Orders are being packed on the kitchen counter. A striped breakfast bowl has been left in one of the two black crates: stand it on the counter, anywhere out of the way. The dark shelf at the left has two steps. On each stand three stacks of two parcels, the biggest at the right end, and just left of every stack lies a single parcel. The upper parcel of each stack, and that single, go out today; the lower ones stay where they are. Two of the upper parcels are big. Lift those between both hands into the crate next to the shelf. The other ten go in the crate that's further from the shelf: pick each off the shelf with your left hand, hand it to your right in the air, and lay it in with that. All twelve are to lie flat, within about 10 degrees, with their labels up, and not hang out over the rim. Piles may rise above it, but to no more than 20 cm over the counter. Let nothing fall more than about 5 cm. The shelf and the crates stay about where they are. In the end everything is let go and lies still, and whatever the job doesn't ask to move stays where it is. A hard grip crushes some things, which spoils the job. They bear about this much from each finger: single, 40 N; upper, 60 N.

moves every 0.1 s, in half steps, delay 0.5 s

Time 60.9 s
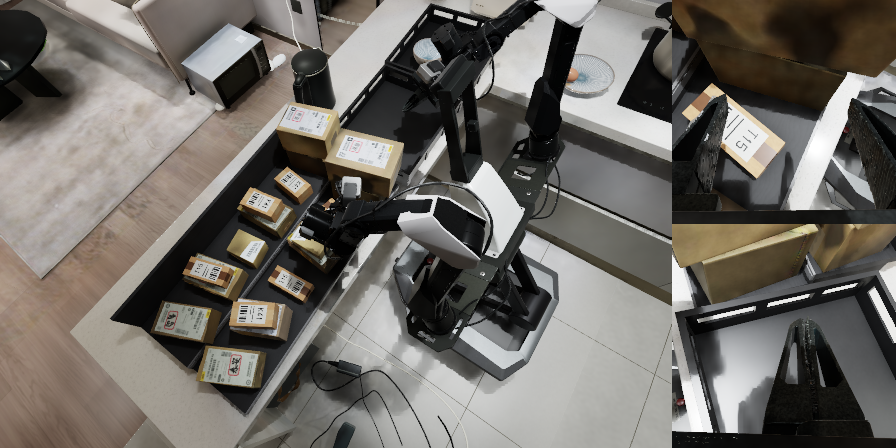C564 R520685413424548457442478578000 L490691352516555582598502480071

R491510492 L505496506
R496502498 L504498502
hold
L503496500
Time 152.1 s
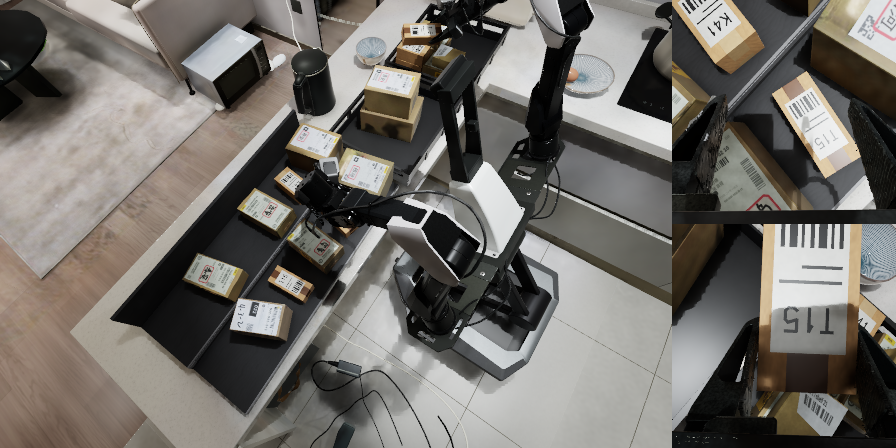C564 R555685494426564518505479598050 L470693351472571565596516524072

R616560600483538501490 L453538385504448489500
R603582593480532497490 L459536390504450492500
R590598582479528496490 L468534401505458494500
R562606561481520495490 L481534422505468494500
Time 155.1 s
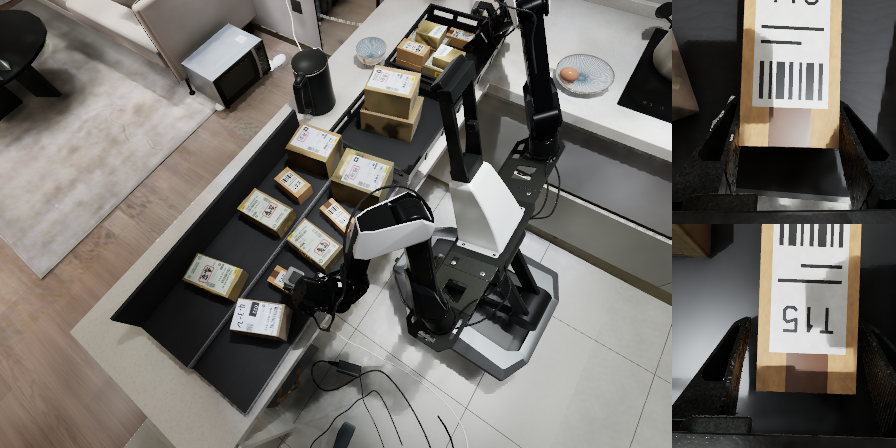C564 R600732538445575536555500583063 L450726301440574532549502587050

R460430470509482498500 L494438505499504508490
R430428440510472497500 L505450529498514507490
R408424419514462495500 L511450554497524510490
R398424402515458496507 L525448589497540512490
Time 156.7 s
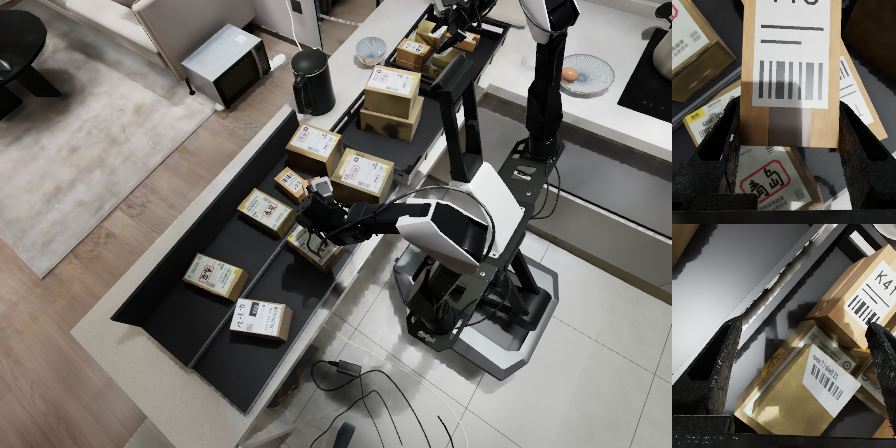C564 R553690485436577503483482597076 L469695352472570566596517523050

R422448374512448516500 L561450620506552521490
R428458369511452514500 L566458613506548521490
R432460368509454516500 L568462606507542520490
R444472380507462512500 L564472587505532514490
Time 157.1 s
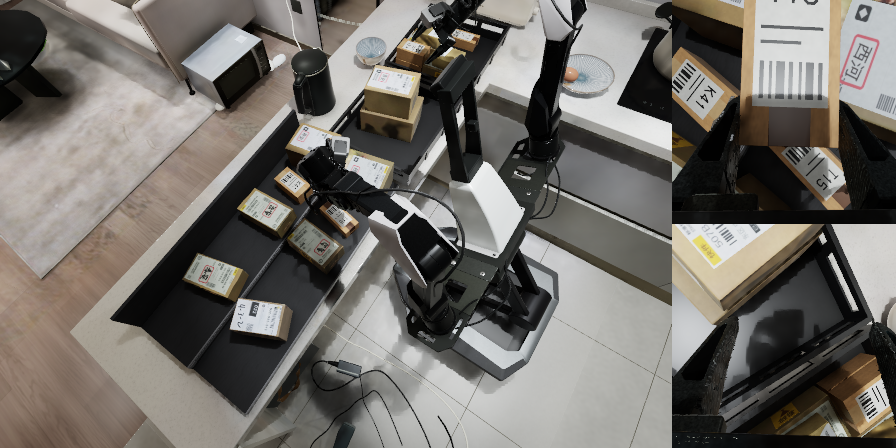C564 R537677461433574488453471584078 L479685375491568572595529484050

R451482396504472509500 L556478570504522509490
R464496422501482504500 L540484550504512505490
R470504445500490503500 L529488535504506502490
R484506472 L512492519
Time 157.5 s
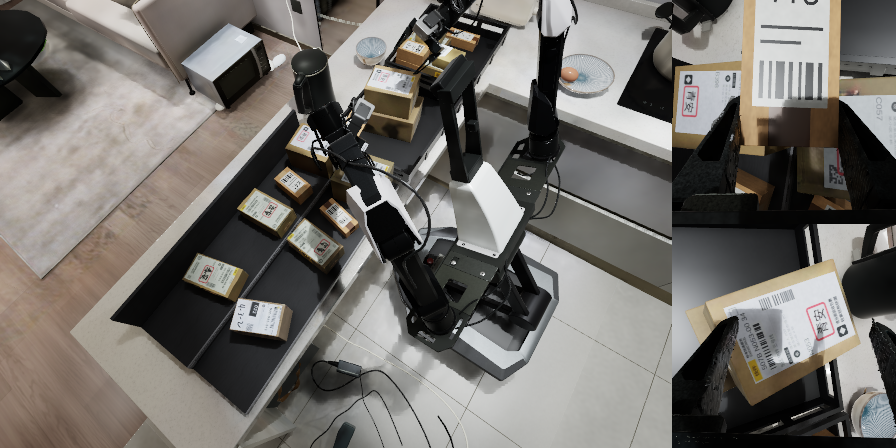C564 R524667438432568473434458562078 L491678397505567574579543456050

R492502489 L502492506
R494498499 L497492500
R498498501 L497492500
L497492500
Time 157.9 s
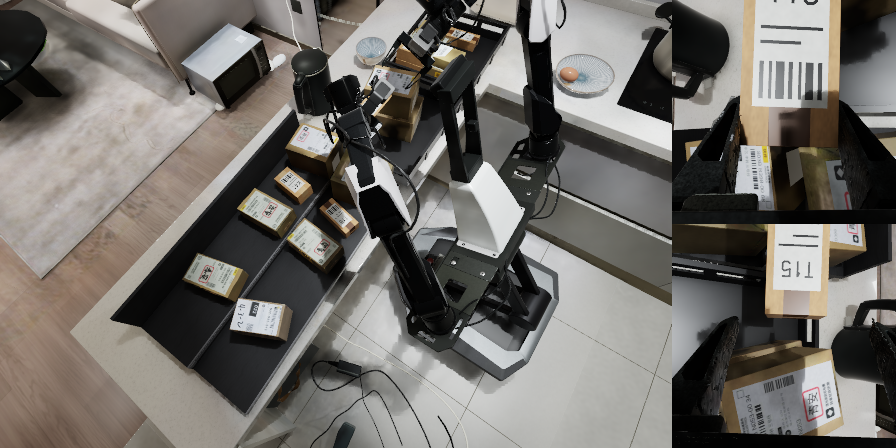C564 R518665422433566466428453552078 L500677408510567574572546448050

L497492500
L497492500
L497494500
L497496500
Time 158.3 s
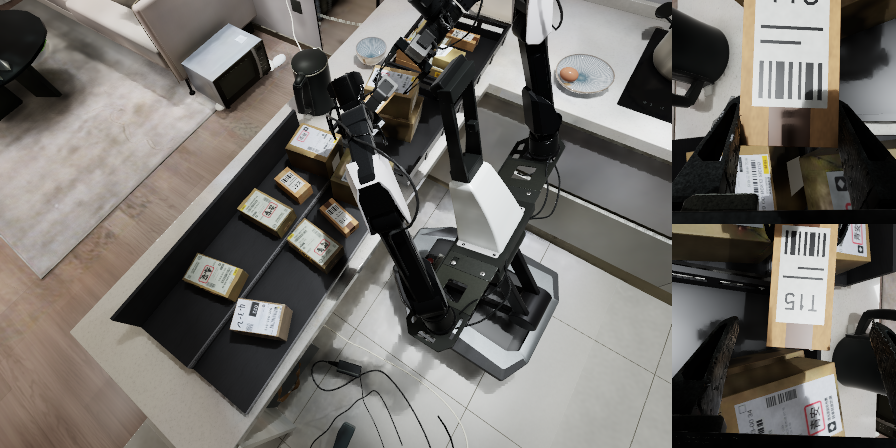C564 R517665421433566465428453551078 L500677409511567574572546448050

hold
hold
hold
R486514498
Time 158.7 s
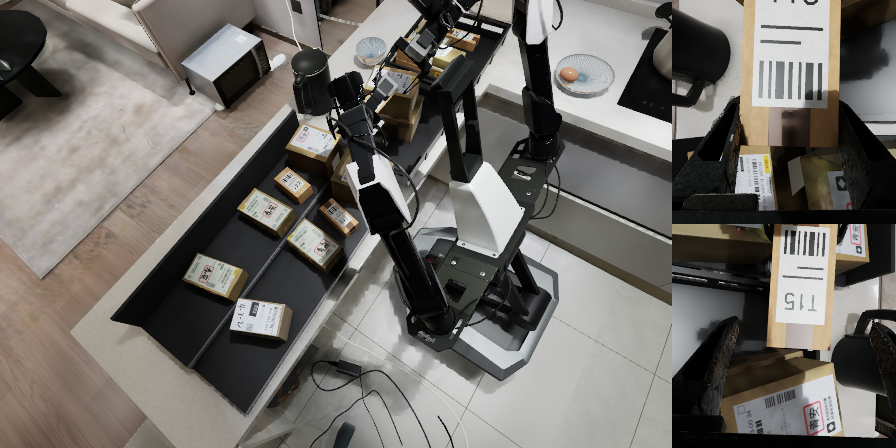C564 R517664421433565465428453551078 L500676409510566574572547448050

R474528495
R465548494500502500500
R462564496
R473556501499500498482
R482542506499500498482
R494522505502500499460
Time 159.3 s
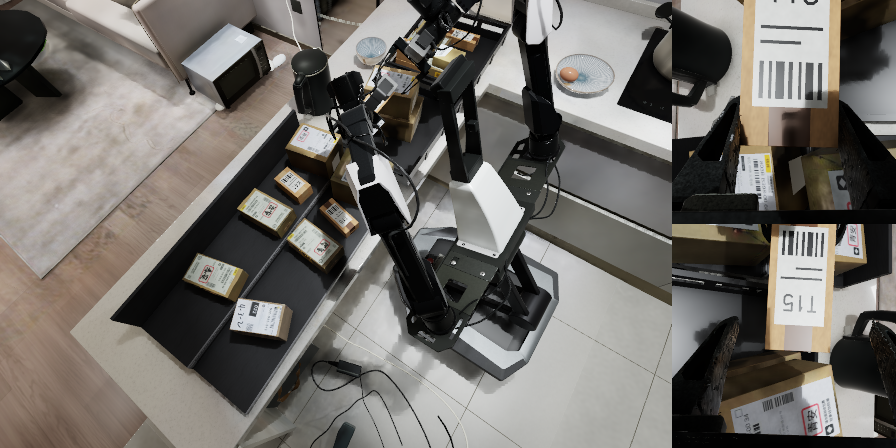C564 R514665421431564466429452552078 L500676409510566574572547448050

R497508502502498499460
R500500500500498500460
R500502500500500500460
R500502500500500500460
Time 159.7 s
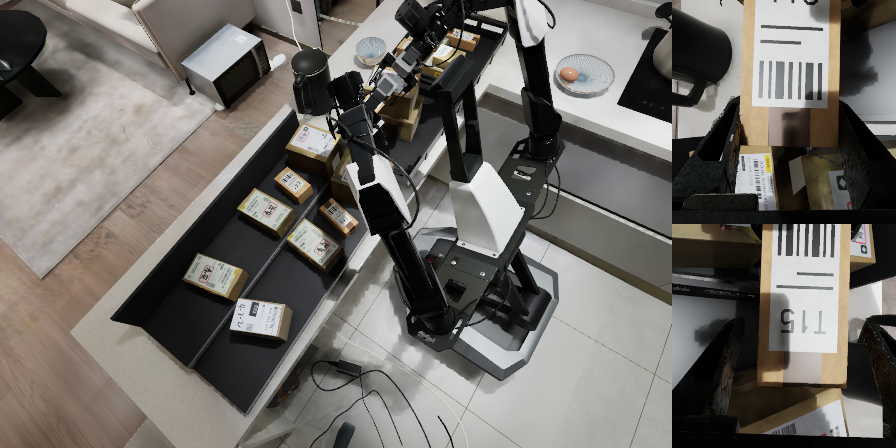C564 R508675420431564466430453553062 L500676409510566574572547448050

L500500500500500500516
L500500500500500500516
L500500500500500500513
hold
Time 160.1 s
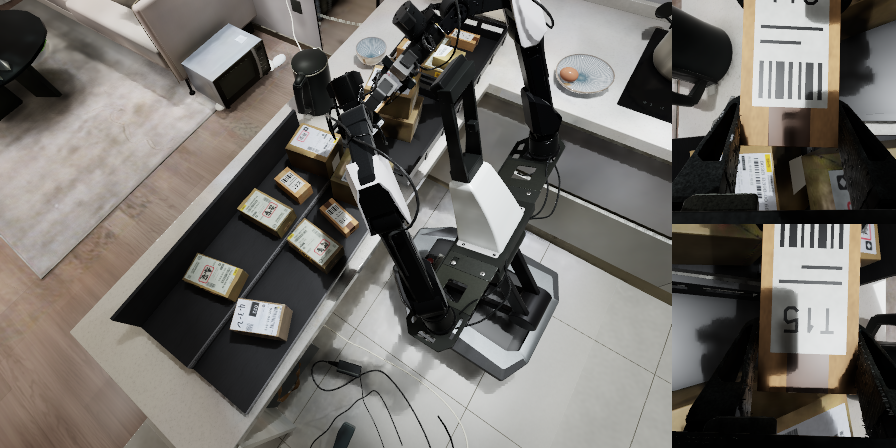C564 R508676421432565466429453553050 L500676409510566574572547448050

hold
hold
hold
R511500522 L492498486
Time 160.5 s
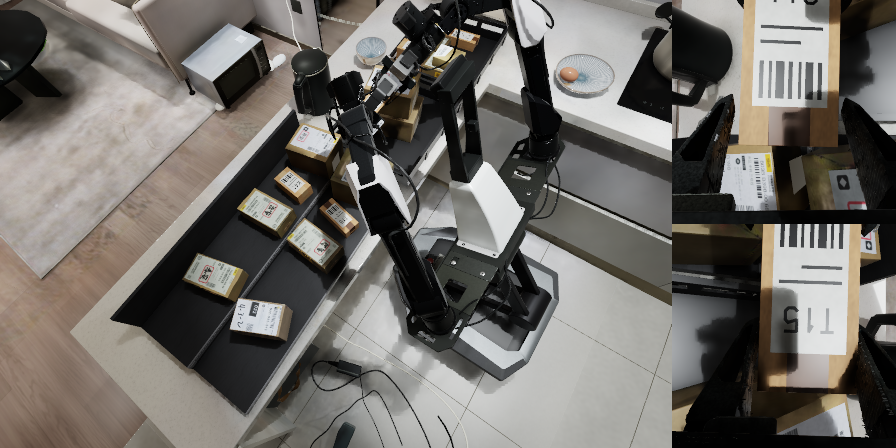C564 R508676421432565466429453553050 L500676409510566574572547448064

R520500543499504498490 L485494471499496498500
R539498584495516496490 L476496455498488497500
R552492608492524499490 L474504449497482492500
R567492628490536497490 L474518447494472489500
R573488633488542497490 L476524445493464488500
R581490630486546498490 L477534440493460488500
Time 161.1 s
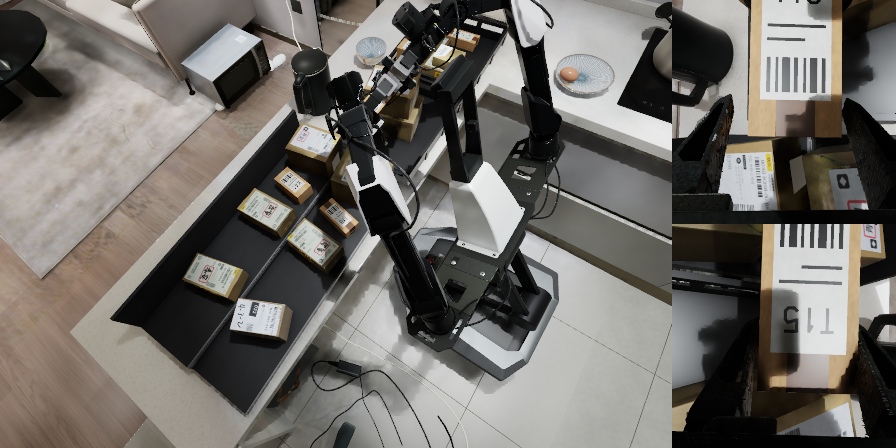C564 R509678424433566466429455553050 L499674407510566575572547449064

R585492629489548498490 L474538437496458488500
R590502622490550497490 L471544429496456488506
R589506621489552498490 L469546423494456489506
R592516618488550497490 L467546414496454491507
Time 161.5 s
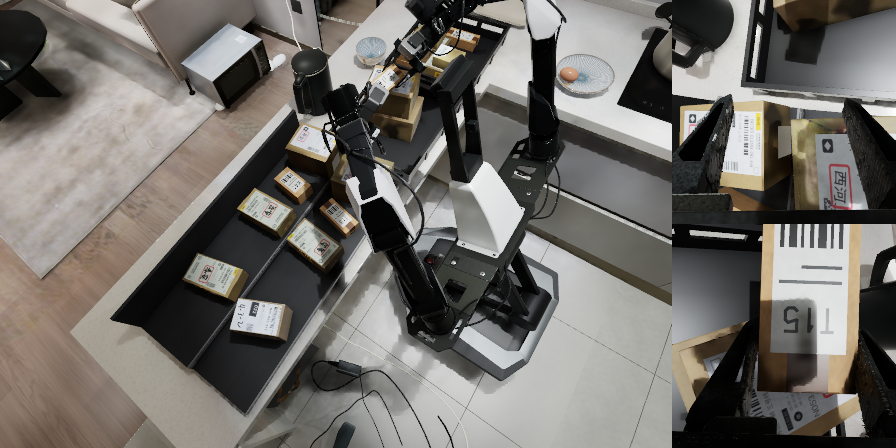C564 R521679445430566473439463570050 L494676397501567574584540463064

R591524619489550496490 L465546408498454491505
R591532617491548494490 L469546403498454494507
R590536615491546494490 L471548402498452494505
R593540615489544496490 L479550413500454493506
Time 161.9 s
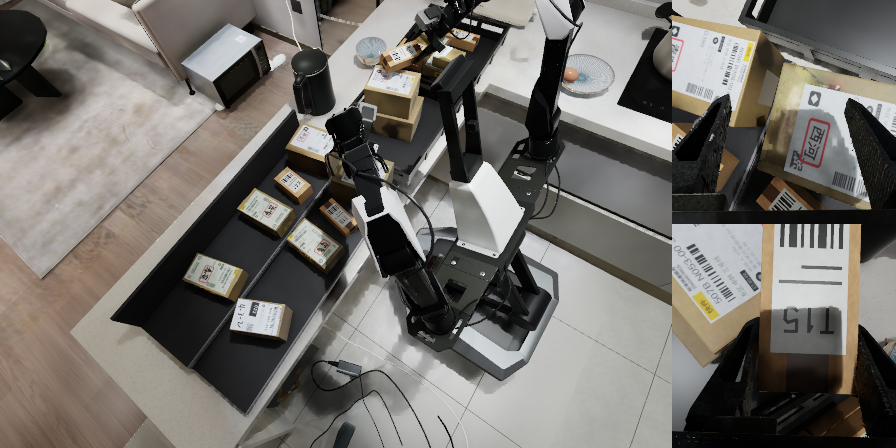C564 R537680469425565489464473589050 L488684384485570570595530491069

R597542615488542497490 L482550421500454493505
R600544612486544498490 L491548442501458492500
R602544611486544498490 L493546458503460490500
R602546608485540496490 L499546478503466490500
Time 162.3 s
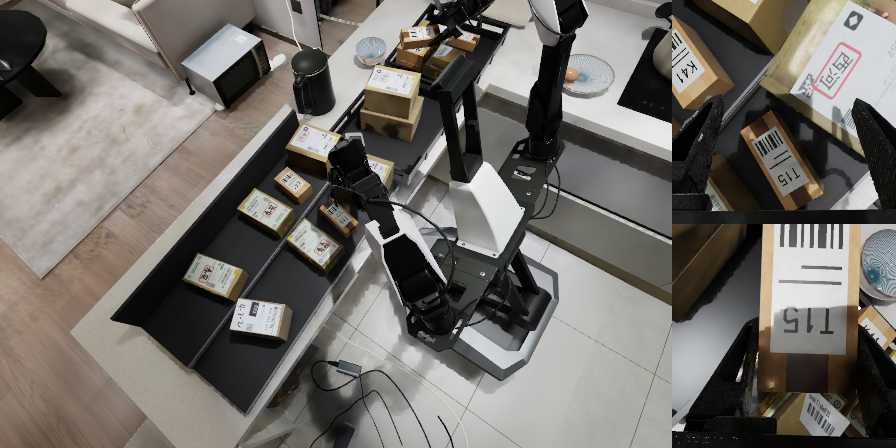C564 R554685491426566509493480598050 L482692366467571562594524522078

R604550607485540496490 L501546492503470490500
R601556599483540498490 L505548504502480493500
R600564592483538498490 L509552508501486494500
R581566574488530497490 L508544504499494496500
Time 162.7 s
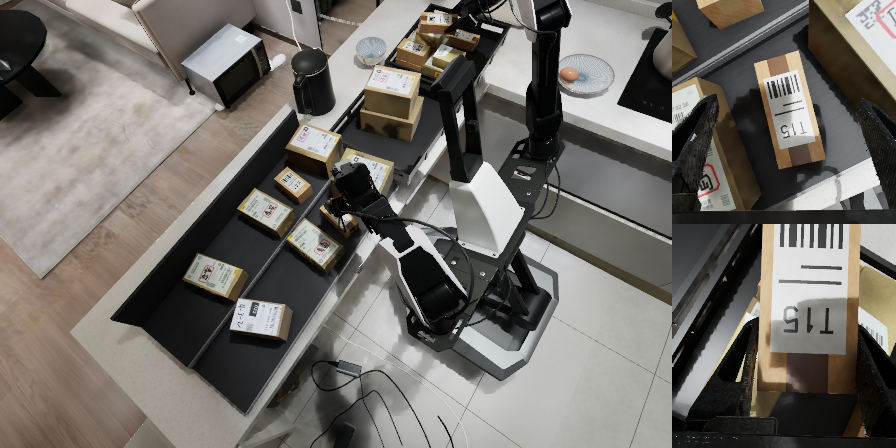C564 R572692511431568523521488597050 L479701354453572551584517552082

R565570559490522497490 L507536502
R537560532494512499490 L503520498
R521550514496508501490 L503512498
R508528504 L502506499
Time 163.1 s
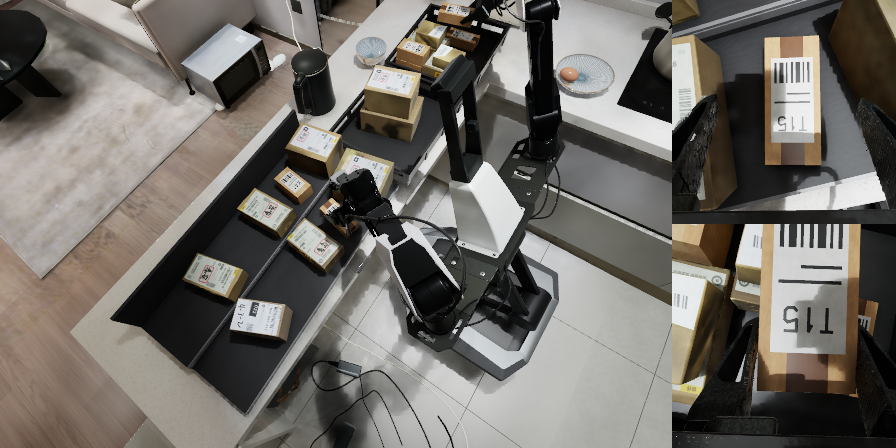C564 R588699528438572532543496590050 L478707353448572545574512566082

R501510502 L502504499
L502504499
L502504499
L502504499
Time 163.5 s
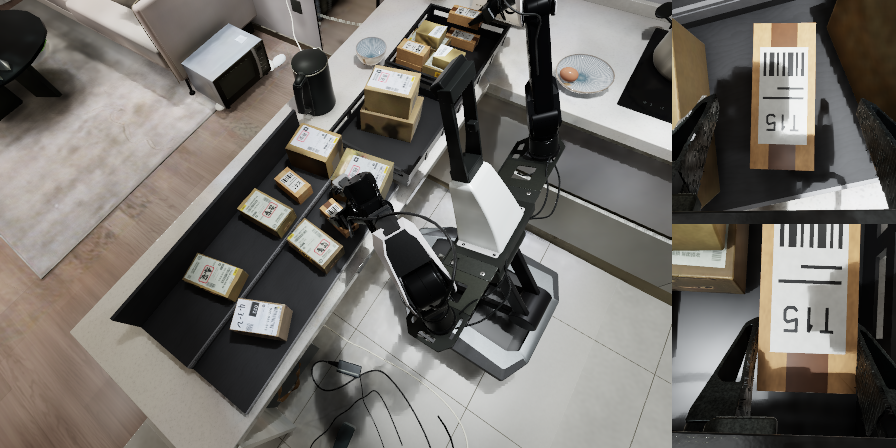C564 R599710538443574536554500584050 L479712354448573544573511567082

hold
hold
hold
hold
R500526500499500498490 L497518502502498499500
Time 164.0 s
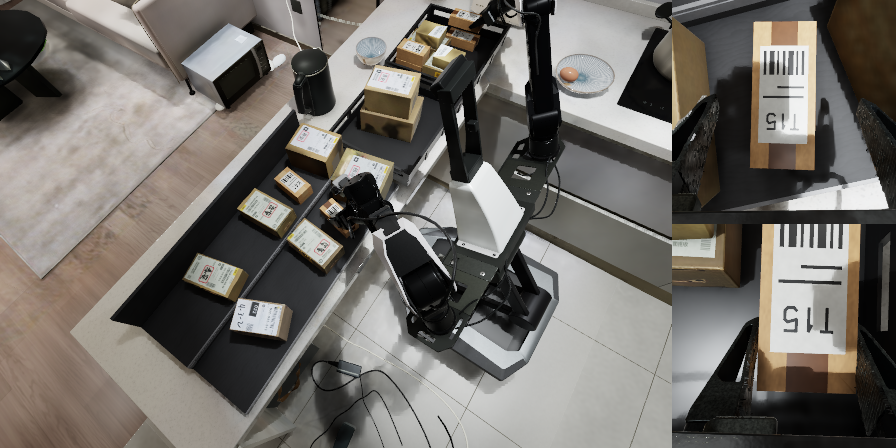C564 R600713538444574536555501584050 L479712354448573544573511567082

R500550500498502497490 L495536506
R499560496 L496556501
R501556494 L497564500
R502534496 L499556496499500498493
R503516498 L501544494499500498493
R503504500500500500515 L499522496497500500460
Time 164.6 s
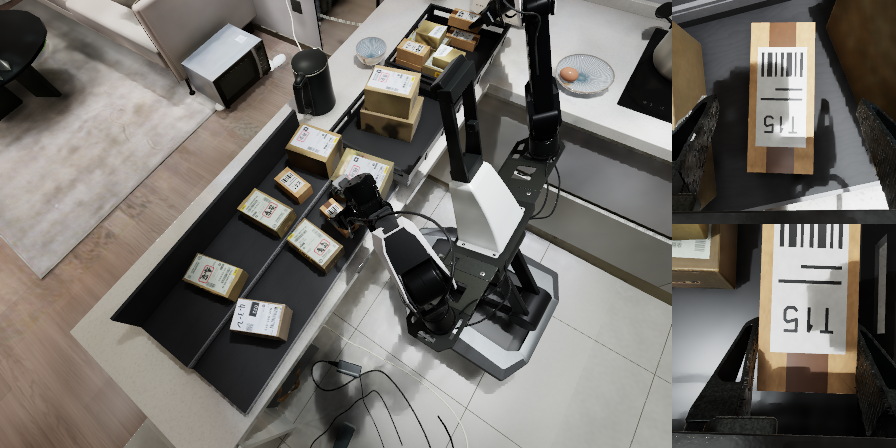C564 R600716539445575538555499583050 L479715355448573545573510568082

R502502499500500500515 L499506498497500500460
R502502499500500500512 L500500500500500500460
L502500499500500500460
L500500500500500500460
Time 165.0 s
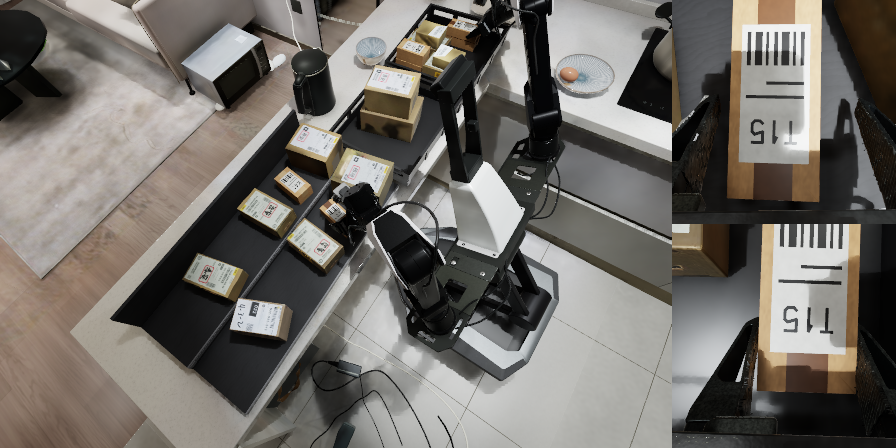C564 R600723538445575536556501583050 L479726355449573545573510567076

L500500500500500500460
hold
R500476500 L500486500
R500452500 L500472500
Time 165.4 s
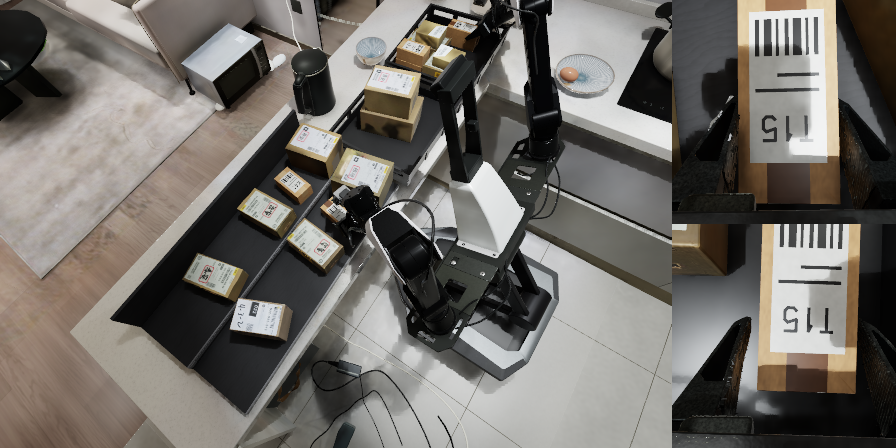C564 R600723538445575536556500583063 L478726355448573544573511567052

R500432503 L500452500
R498424504 L496432505
R479434489503492498500 L494428505505498504490
R461446475505486496500 L494436499
R429448446508474497500 L487442482502500506490
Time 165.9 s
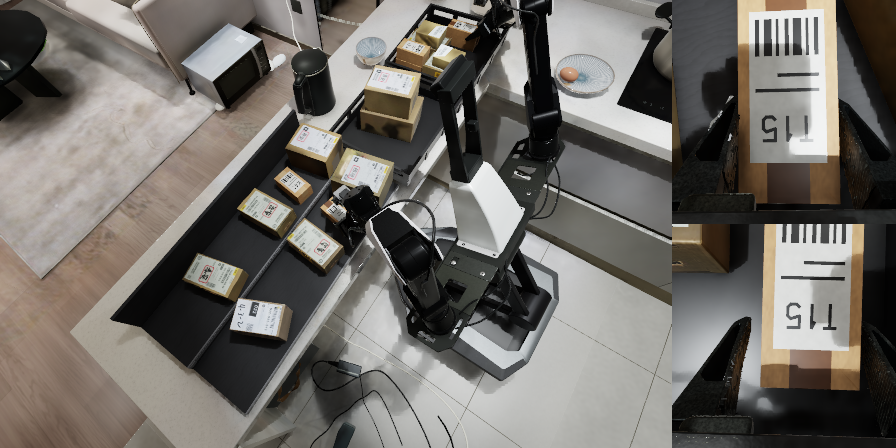C564 R600721537445576535556502583063 L479726354450575543574511567052

R402448421509464496500 L480440470501500512490
R389444401509460496505 L479442476500504513490
R391444389511458494505 L483446491500510513490
R398444382512454496505 L491446522500524513490
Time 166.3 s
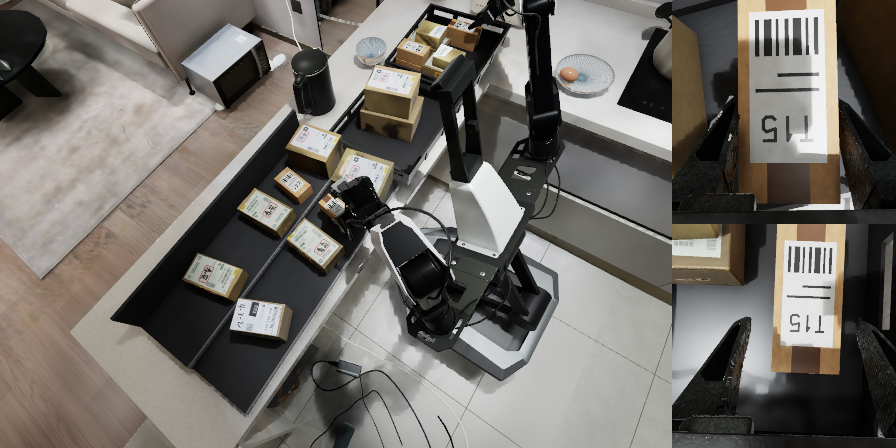C564 R599711536445576535554500584063 L479716353449575543573512567052

R401444377512454499500 L498446544500534510490
R409446373510454500500 L509446571500542510490
R411446369510452500500 L518448589500548510490
R413442373510454503506 L529452601502554509490
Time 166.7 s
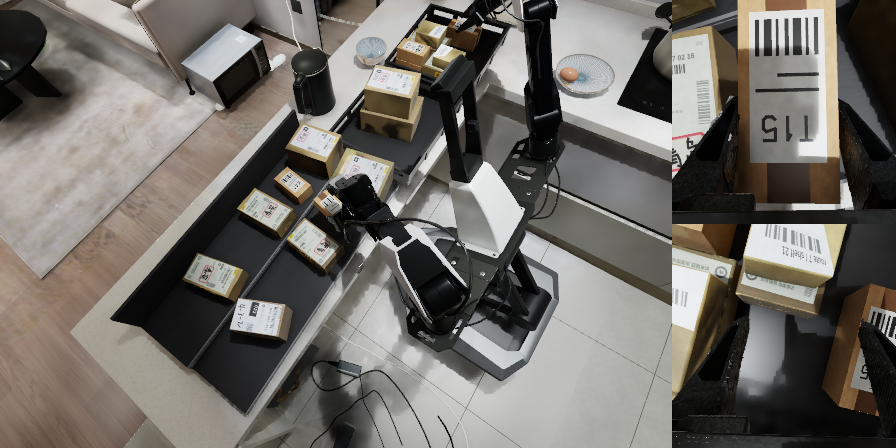C564 R579701519441577524529493595067 L476705350446572544576519563052

R412438374511452504506 L532452599502552509490
R412436374512450506505 L538454597501552512490
R412436374510450510500 L543456596501552512490
R412438374510448513500 L545458589502552513490
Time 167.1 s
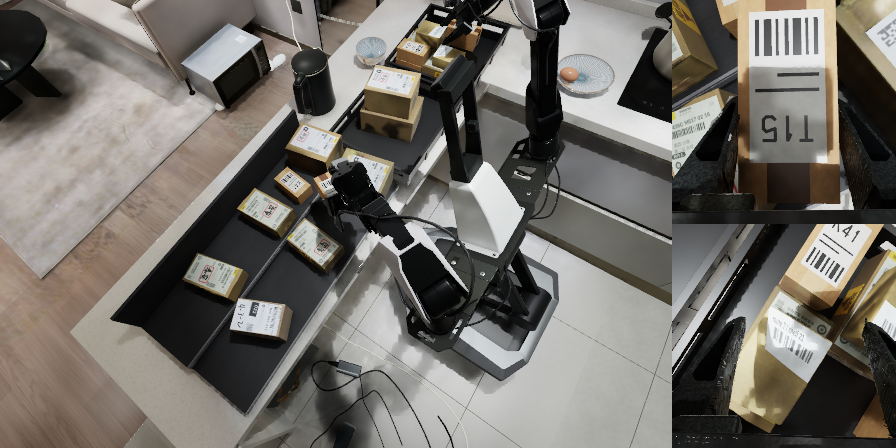C564 R561693496437578509498487599069 L477695361455569557589526538052

R414440374511448512500 L544458585504552515490
R416446370514448515500 L541460577504550515490
R420456368512446516500 L538462574503548518490
R429462363511448514500 L532470566503542518490
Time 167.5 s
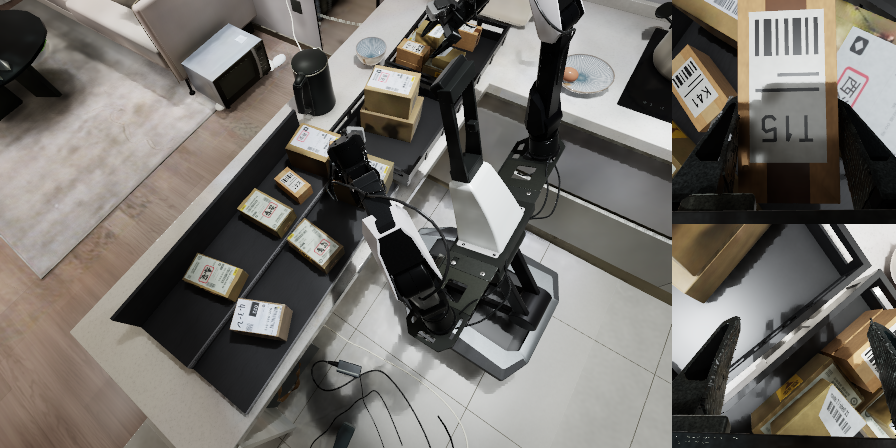C564 R546684475436576496472481594076 L483687378471567569594533507052

R433464362511454514500 L532474561505538516490
R446474376508464514500 L532480559504530512490
R454484389506470511500 L535484559503522510490
R467494420504482505500 L531492547502512506490
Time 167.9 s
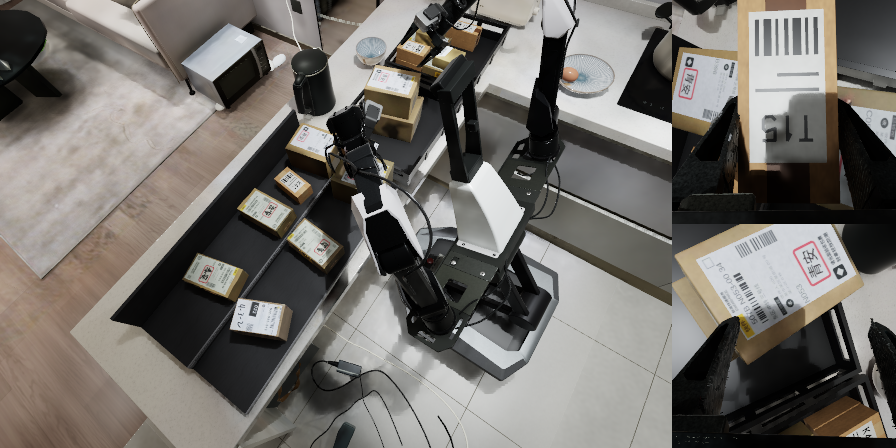C564 R529671449432571480442465574077 L492679395493564576584546470052

R472500443501490502500 L527496535
R487506470 L513496518
R495506486 L505494506
R499504496 L500494500
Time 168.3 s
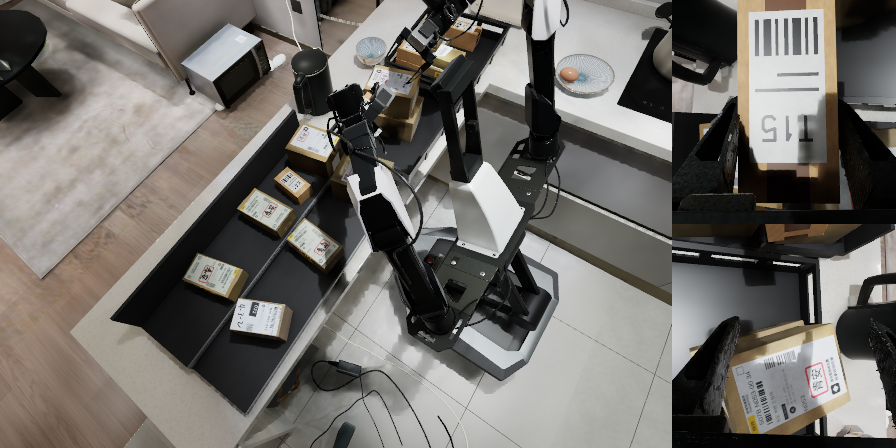C564 R519665428432567469431455557077 L497676405503563578571554455052

L500494500
L500494500
L500494500
hold
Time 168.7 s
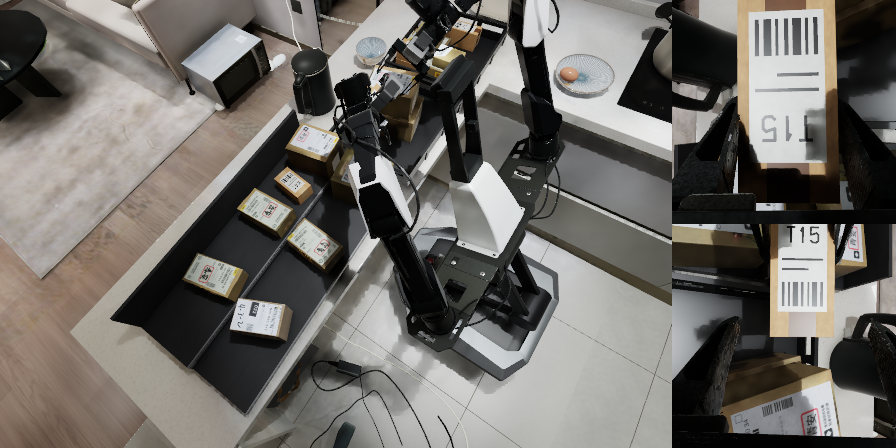C564 R515665419433566466428453551077 L501676411505563578568555451052

hold
hold
R486512498500498500500
R472526493499496498500
R461546495499494496500
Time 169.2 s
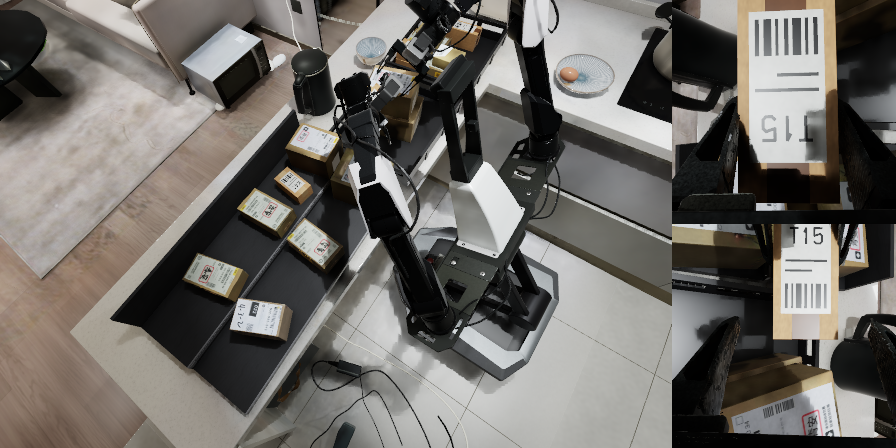C564 R515665419433566466428453551077 L501676411505563578568555452052

R453560498501494494500
R462554503502498496483
R475544507502500499483
R488526504500498500460
R496506505500500500460
R501498504500500500460
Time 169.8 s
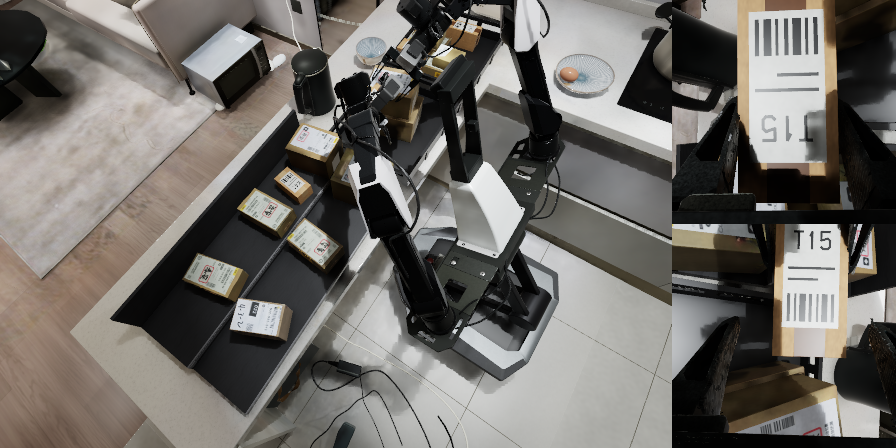C564 R509671418436567463425455549077 L501676411505562578568555452052

R502500503500500500460
R501500504500500500460
L498500501500502500515
L500500500500502500515
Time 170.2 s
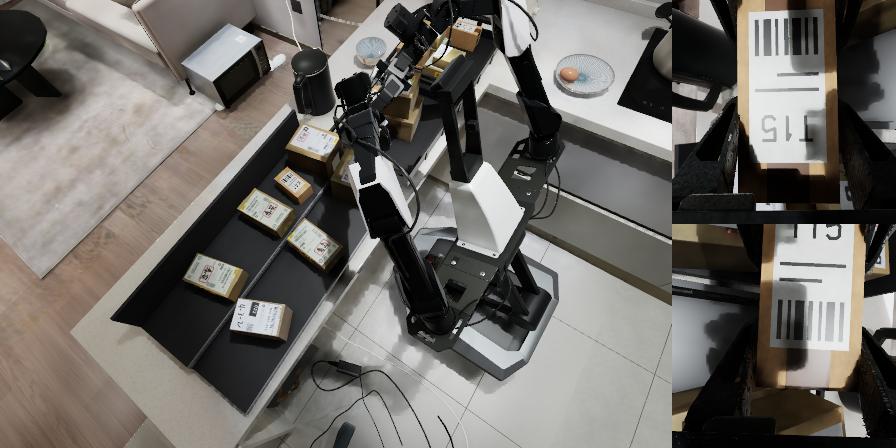C564 R506677418436567463425455548050 L502676411505563578568554451052

L500500500500500500512
L502504499
L502504499
hold
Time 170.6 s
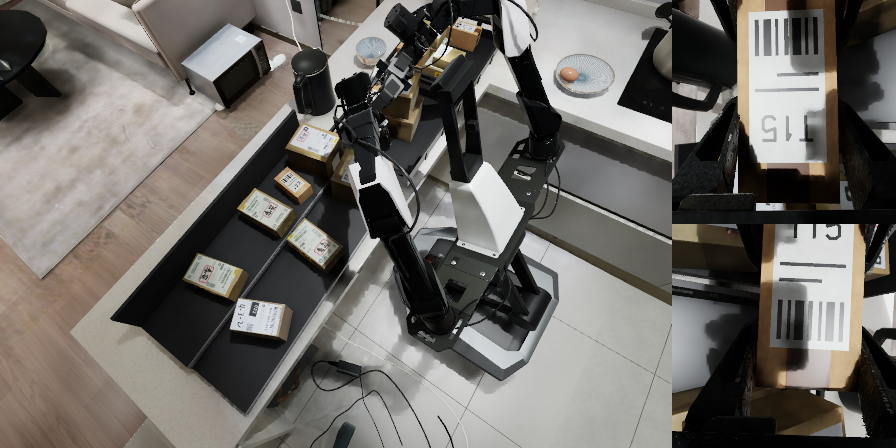C564 R506677418436567463425455549050 L502676411505563578568554451053

hold
R510500520500502500490 L490498487
R520502543499504498490 L481496475499496498500
R537500585494516495490 L465498464498486494500
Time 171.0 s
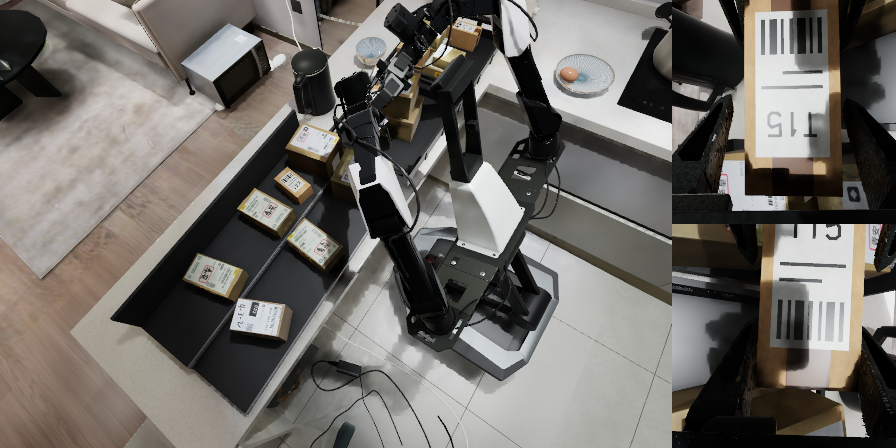C564 R506677418436568463425456548050 L501675411505562578568555452065

R547496615490526493490 L457506460496480491500
R560494635488536491490 L449516463495472486500
R567494638487542490490 L444522470495464484500
R577494635487546490490 L439526473497460482500
R584496630486548491490 L441530475497458482500
R592500624486552491490 L438532472497454482500
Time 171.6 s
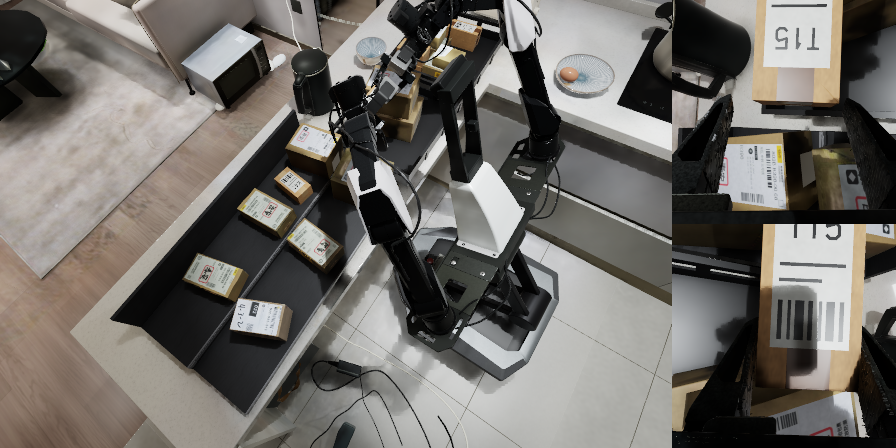C564 R510679428437569463425460553050 L497674407503562578572553456065

R595502621486552491490 L439532469498454481500
R600510615488550491490 L435530461499456483505
R601522614491552492490 L433530455499456483505
R601532609493550490490 L433530451499454483505
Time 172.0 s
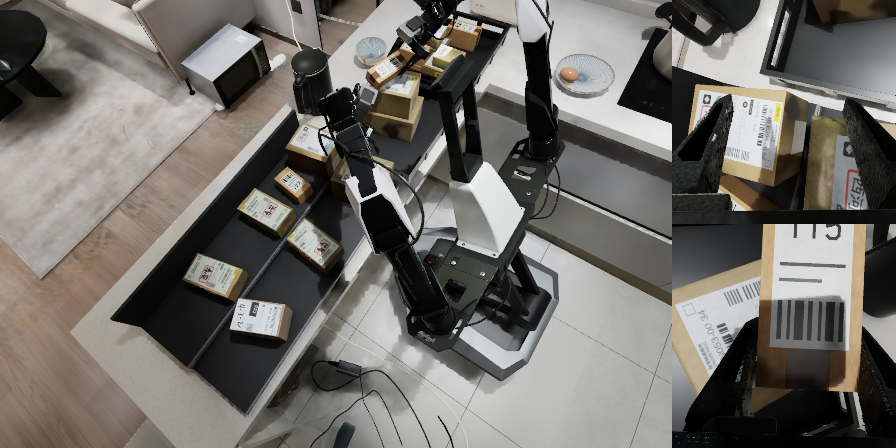C564 R522679454433569473441472576050 L487678401492564576587541475065

R599536611494546492490 L433530448501454484500
R596538613495546494490 L437532453501454484500
R595544616494546495490 L439532456501454484500
R597542615492546496490 L442536464501456484500
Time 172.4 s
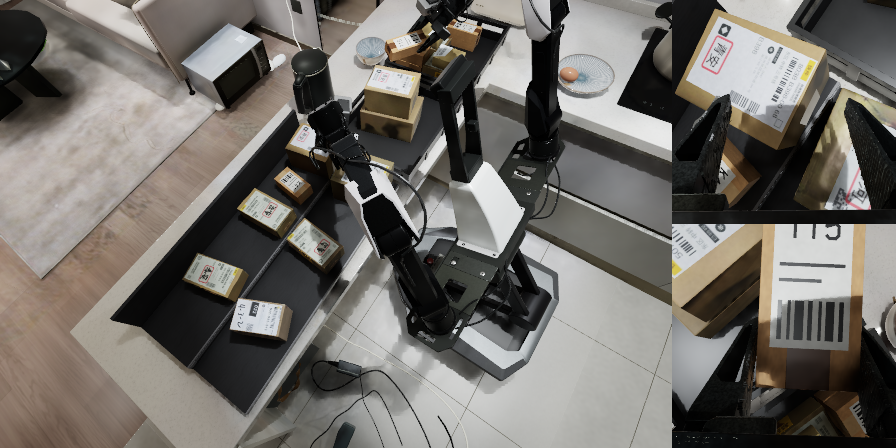C564 R543682479431572490472486595050 L473684394476567570596526508069

R598538616490546497490 L445540467501456484500
R603534613492544499490 L451546472501460484500
R607532612491544502490 L456548475500462487500
R610534602492544503490 L463548481500470490500
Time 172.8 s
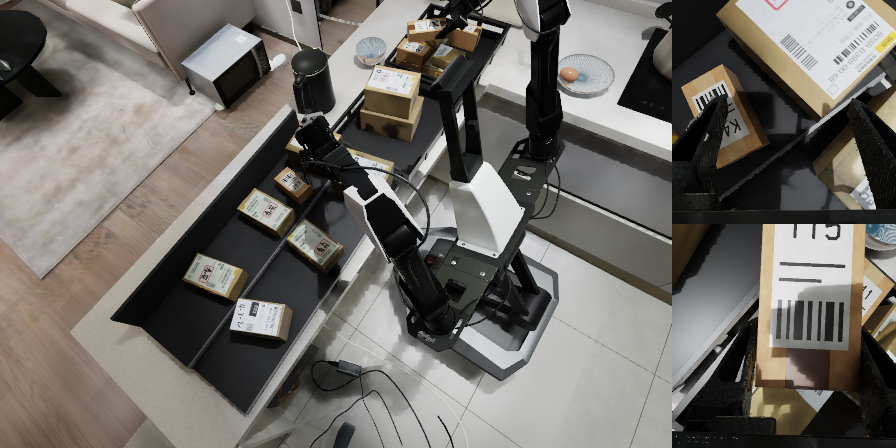C564 R559686497433574507497489599050 L462689386464569563592515536071

R610536592494540502490 L471550485501476492500
R593542570495532504490 L483546488500484493500
R577546555495526504490 L491540492498492497500
R546544528496516501490 L496524495
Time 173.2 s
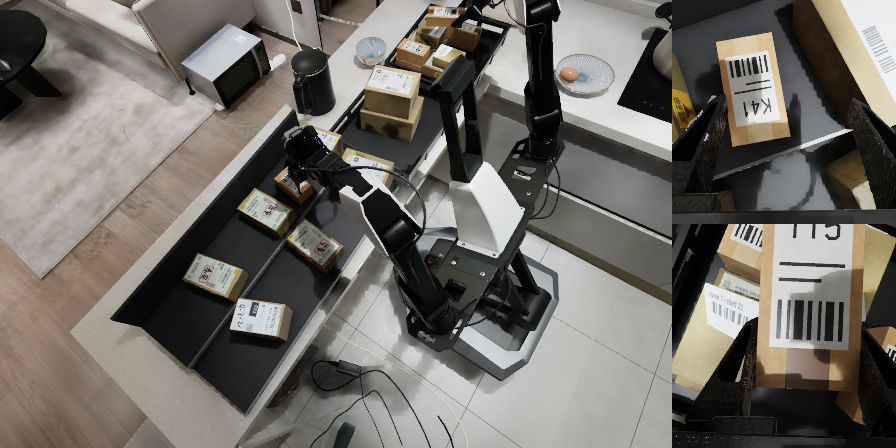C564 R580693521438575523531496595050 L451696379453572551576503565071

R524538512497508500490 L498512497
R508522504 L499506498
R502508503 L498504497
L499504498
